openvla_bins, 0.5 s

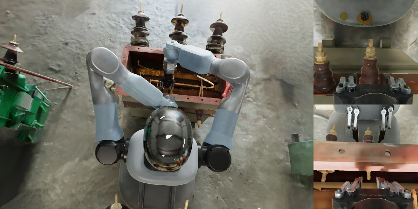R 51 -61 1170, -11 74 66, -99 -11 -3, 32. L 41 45 1154, -3 8 100, -99 -11 -2, 53. Camera 1701, 2 -30 -95

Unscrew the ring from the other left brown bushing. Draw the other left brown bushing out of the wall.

126 139 135 123 128 126 78 128 129 136 134 128 129 133
